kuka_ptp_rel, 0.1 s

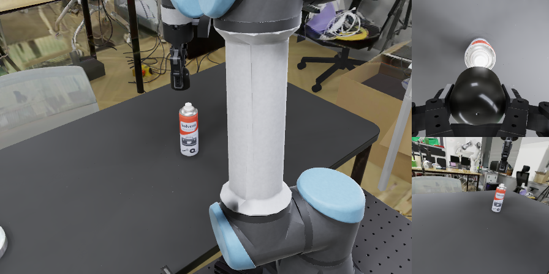R joints -199 -81 103 -112 -90 112, 544 -41 245, 0 0 -100, -76 65 1, 47. Camera -311 490 776, 66 -47 -59, -58 -81 0

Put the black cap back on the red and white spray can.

PTP_REL {A1 -0.22, A2 -0.11, A3 0.57, A4 -0.46, A5 0.00, A6 -0.22}
GRIP(7.9)
